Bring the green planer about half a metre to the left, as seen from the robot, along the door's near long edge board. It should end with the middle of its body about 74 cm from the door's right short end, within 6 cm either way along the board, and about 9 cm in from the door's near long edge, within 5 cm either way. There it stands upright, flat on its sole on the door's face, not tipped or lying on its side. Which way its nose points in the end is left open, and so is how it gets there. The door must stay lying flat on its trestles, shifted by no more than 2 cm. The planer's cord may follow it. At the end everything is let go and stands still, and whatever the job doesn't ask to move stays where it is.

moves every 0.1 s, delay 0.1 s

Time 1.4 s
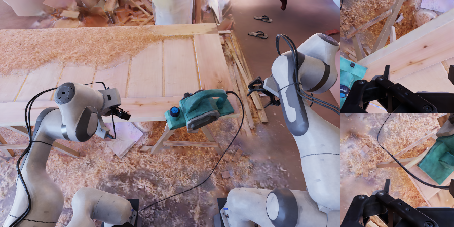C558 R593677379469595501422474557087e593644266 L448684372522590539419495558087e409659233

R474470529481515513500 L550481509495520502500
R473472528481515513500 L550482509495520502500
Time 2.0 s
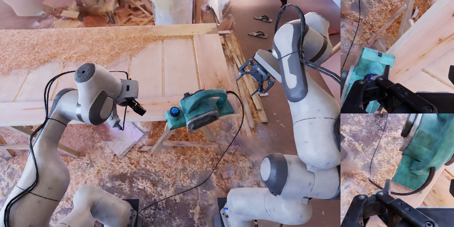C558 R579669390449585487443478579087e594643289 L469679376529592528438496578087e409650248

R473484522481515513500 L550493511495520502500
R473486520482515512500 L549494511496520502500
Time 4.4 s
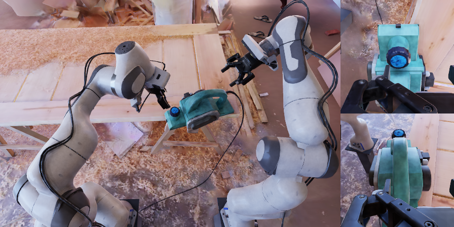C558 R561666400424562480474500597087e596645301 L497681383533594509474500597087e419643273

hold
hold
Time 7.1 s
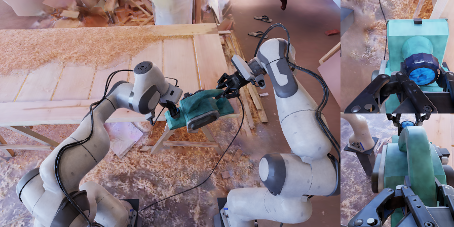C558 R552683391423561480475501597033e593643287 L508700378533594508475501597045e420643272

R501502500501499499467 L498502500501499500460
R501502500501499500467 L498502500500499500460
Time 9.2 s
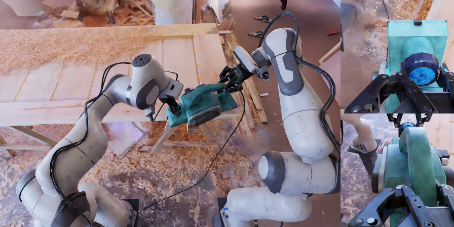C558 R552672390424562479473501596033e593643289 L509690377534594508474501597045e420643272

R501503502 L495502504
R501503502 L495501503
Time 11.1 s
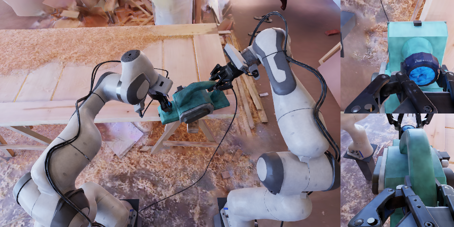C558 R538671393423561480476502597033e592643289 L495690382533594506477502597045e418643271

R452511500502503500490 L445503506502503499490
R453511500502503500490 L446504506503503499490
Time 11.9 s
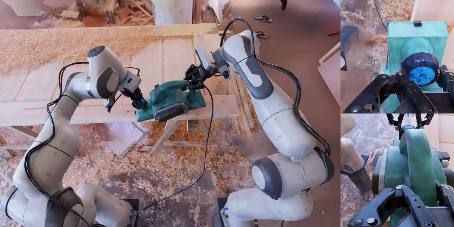C558 R509672395422561484481503598033e588643290 L465691386533594503482503598045e413644268

R455510503503503499490 L449502510503502499490
R455509504503503499490 L449501511503503500490
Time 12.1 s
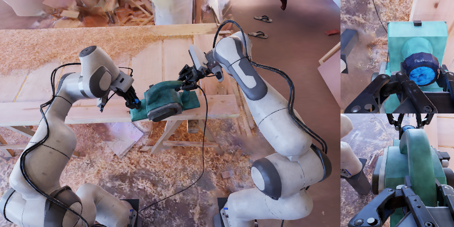C558 R502672396422560484483503598033e587643291 L458692387534594503484503599045e412644268

R456508505503503499490 L449500512504503500490
R456506506504504499490 L449498514504503500490
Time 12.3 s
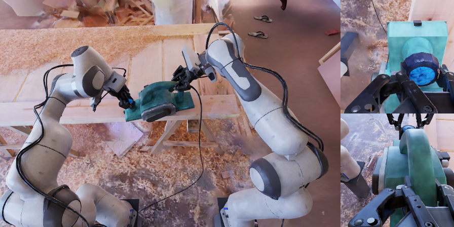C558 R495673396422560485484503599033e586644292 L451693387534594502485503599045e411645268

R455505507504504499490 L449497515504503500490
R455504507504504499490 L448496516504503500490
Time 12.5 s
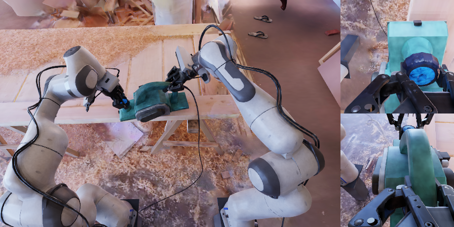C558 R488674396421560486485503599033e584644294 L444693388535594502486503599045e410645268

R455504508503504498490 L448496517504503501490
R455504510504504498490 L449497519504503501490
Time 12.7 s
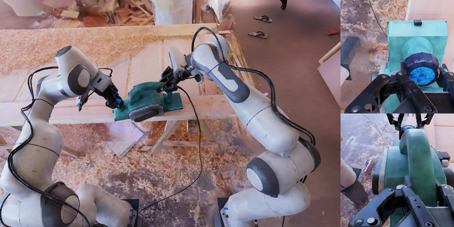C558 R481674396421560487486503599033e583644295 L436693388535594502487503599045e410645268

R455504511504504498490 L449497521504504502490
R455505512504505497490 L449497522504504502490
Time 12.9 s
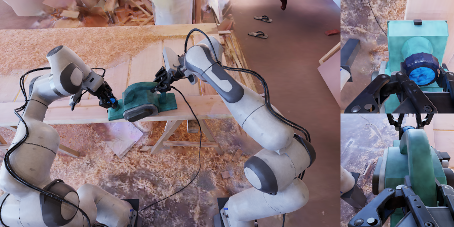C558 R474674396420559487487504599033e581645298 L429693389536593501488503599045e409645269

R455505512504505497490 L448497522504504502490
R454505512505505497490 L448497522504504502490
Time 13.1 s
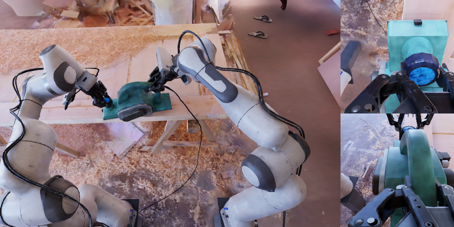C558 R467674397420559488488504599033e579646301 L422693390536593501489503599045e409645271

R454504512505505497490 L447496523504504502490
R453504512505505497490 L447496523504504502490
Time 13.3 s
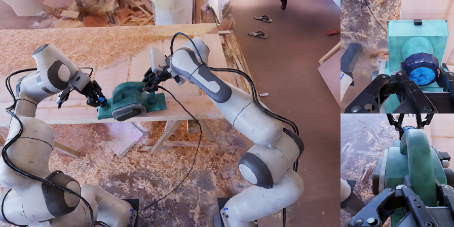C558 R460675398420559488489505599033e577647304 L415694391536593500490504599045e410644274

R453503512505505497490 L447495523504504502490
R453502512506505497490 L447495524504504502490
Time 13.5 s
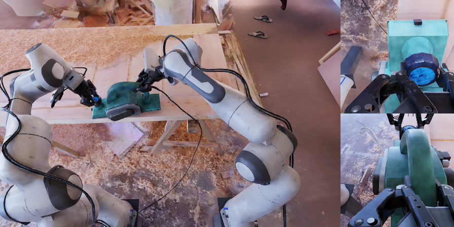C558 R454675398420559489491506599033e575649307 L408694392535594499491504600045e410644277

R452501513506505497490 L447495524504504501490
R452500513507505497490 L447495525505504501490
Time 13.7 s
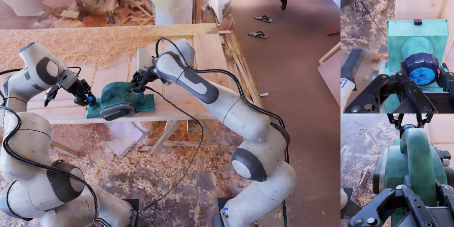C558 R447676399421560490492506599033e572651311 L401694393535594499493504600045e411644281

R451499513507505498490 L447495525505504501490
R450499513507505499490 L446494526505504502490
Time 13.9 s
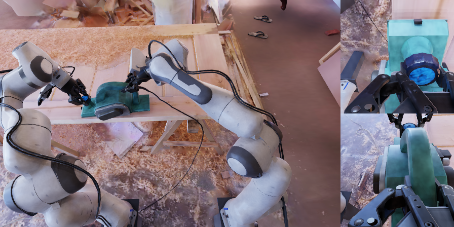C558 R440677399421561491493507600033e569653314 L395694395536593498494504600045e412644286

R452500513507505499490 L448496525505504502490
R455500513507505499490 L452497524504504502490
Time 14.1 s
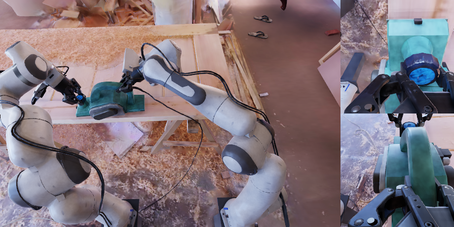C558 R434677400421561492495507600033e565656317 L388694396536593498495504600045e414644291

R466499511508504500490 L463497522504504503490
R471499510508504500490 L468500521504503503490
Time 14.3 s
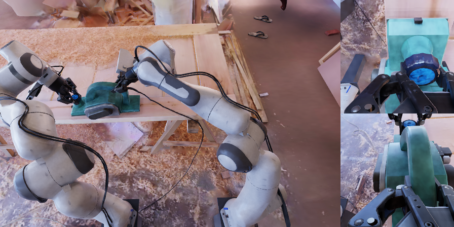C558 R429679401422561492496508600033e562659319 L383695397537593497496504600045e415645296

R474500509509503500490 L473501519505503503490
R479498507509503500490 L478500516505503502490
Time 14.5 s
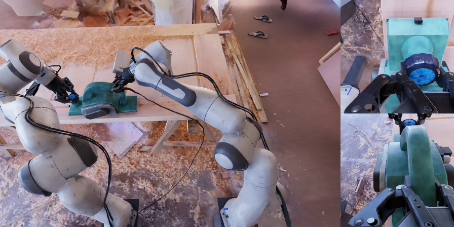C558 R426680402422562492497508600033e560661321 L380696399536593497497505600045e416646300

R483500505509502500490 L482503514505502502490
R487502503509502500490 L486505512505502501490
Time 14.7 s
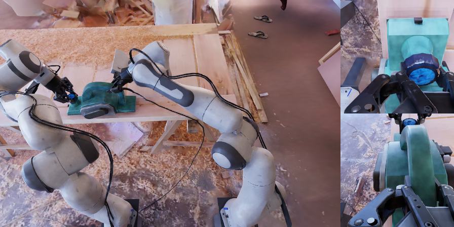C558 R425681402422562492497508600033e559662322 L378697399535593496497505600045e417646302

R489500502509502500490 L489504511505502501490
R490501502510502500490 L490504510506502501490
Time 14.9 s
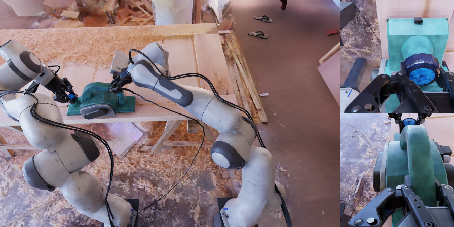C558 R424682403422562492497509600033e558663323 L378698399535593496498505600045e417647303

R491503501510502500490 L490506510506502501490
R491504501510502500490 L490507510506502501490
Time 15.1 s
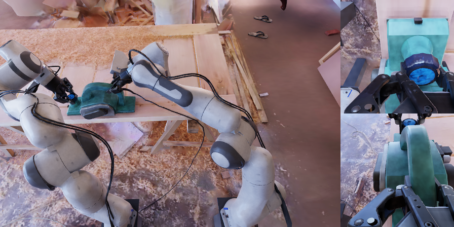C558 R424682403422562492497509600033e558663323 L378698399535593496498505600045e417647303

R491507501510502500490 L490510510506502501490
R492510501510502500490 L491512509506501501490
R492511501510502500490 L491512509506501501490
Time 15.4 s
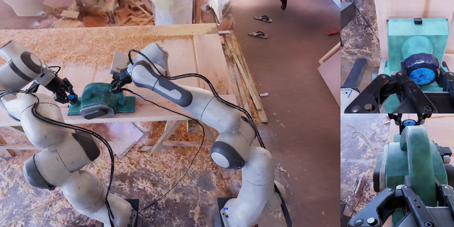C558 R424682403421561493498509600033e558663323 L378699400535593496498505600045e417647303

R493510501510501500490 L492510509506501501490
R493510501510501500490 L492510509506501501490
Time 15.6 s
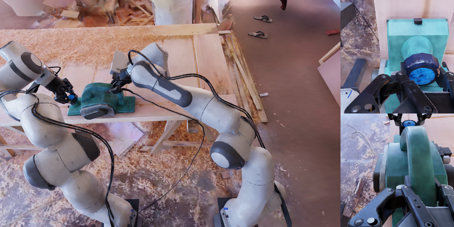C558 R424682403421561493498509600033e558663323 L378699400535594496498505600045e417647303

R493510501510501500490 L492510509506501501490
R493510501510501500490 L492510509506501501490
R493510501510501500490 L492510509506501501490
R494510501510501500490 L492510509506501501490
R495510501509501500490 L493509508505501501490
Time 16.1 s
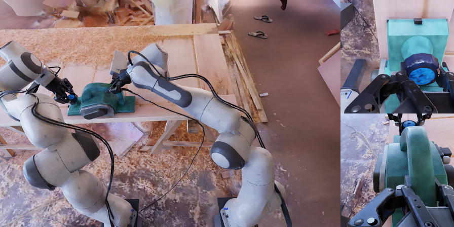C558 R423682403421561494498506600033e558662322 L377699400535594497498504600045e417647303

R496510500507501499490 L494509507505501501490
R497509501505501499490 L495508506504500501490
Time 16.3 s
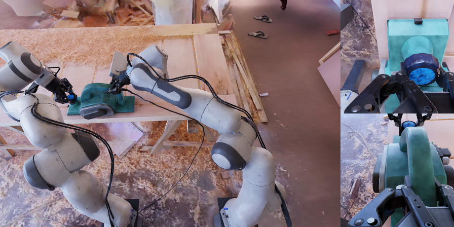C558 R423682403421561497498503600033e559661321 L376699400535594498499503600045e417647303

R498509502503501499490 L496508506503500501490
R499509502 L497508506
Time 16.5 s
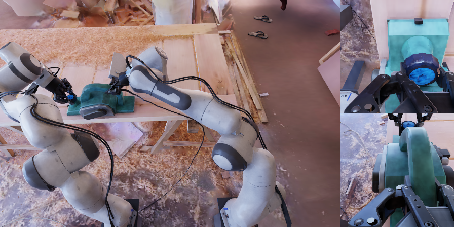C558 R422682402421561499499501600033e559661320 L376699400535594498499502600045e417646303

R499509503 L497507506
R499508503 L497507506
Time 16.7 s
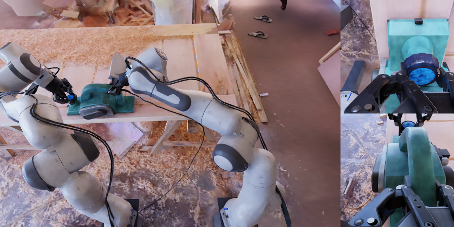C558 R422682402421561499499500600033e559660320 L376699400535594498500502600045e417646302

R499508503 L497507506
R499508503 L497507506
